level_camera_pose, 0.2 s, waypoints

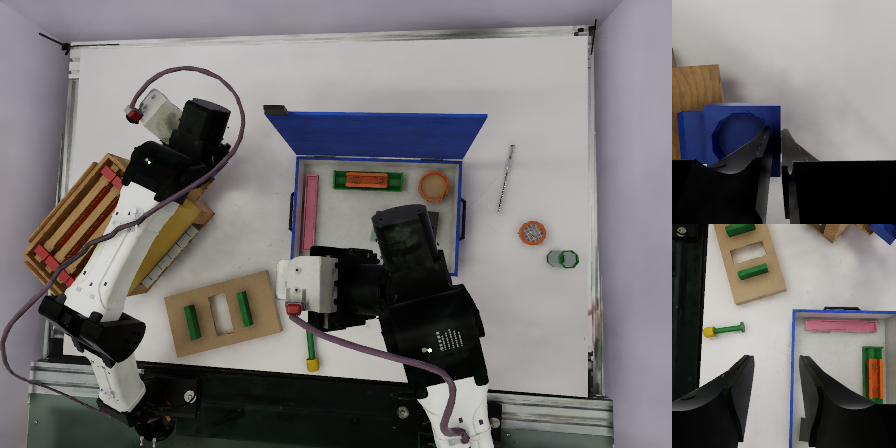R -97 587 -52, -84 54 -1, 2 5 100, 38. L -350 787 189, -39 80 46, 71 -6 70, 8. Camera 896, -13 99 5, 99 13 0
R476647237416554499502505600038 L413697297461580546571494570008

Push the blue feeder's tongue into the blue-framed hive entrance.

R476647237416554499502506600038 L407696297453575546566495575000
